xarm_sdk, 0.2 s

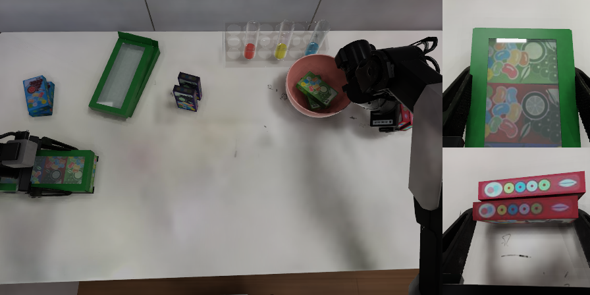R 459 -386 30, 12 -73 -67, -96 9 -27, 88. L 329 331 32, -2 -78 -63, -100 3 0, 86. Camera 183 14 622, 30 -1 -95, -2 -100 0
right.set_servo_cartesian([458.9, -386.1, 29.9, -158.3, -43.9, -110.9])
right.set_gripper_position(762)
left.set_servo_cartesian([328.7, 331.1, 32.0, -179.6, -51.1, -91.8])
left.set_gripper_position(749)

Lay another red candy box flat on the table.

right.set_servo_cartesian([458.9, -386.1, 30.2, -158.4, -43.9, -110.9])
right.set_gripper_position(718)
left.set_servo_cartesian([328.6, 331.8, 31.1, -179.6, -51.1, -91.9])
left.set_gripper_position(850)
